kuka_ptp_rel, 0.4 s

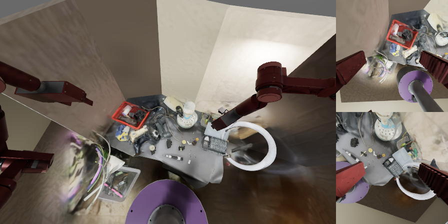R joints 38 54 -18 -109 81 73 42, 525 -276 342, 22 -1 -98, 51 -85 12, 88. L joints 9 66 -63 -113 -46 127 -45, 566 396 444, 31 -4 -95, -1 -100 4, 92. Base. Camera 262 -2 866, 52 -1 -85, 0 -100 1

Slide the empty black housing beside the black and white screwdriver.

R: PTP_REL {A1 -9.92, A2 14.17, A3 0.46, A4 10.13, A5 -3.07, A6 -0.98, A7 12.02}
R: GRIP(76.8)
SET_base({forward 0.1, left 0.1, turn_left 0.04})
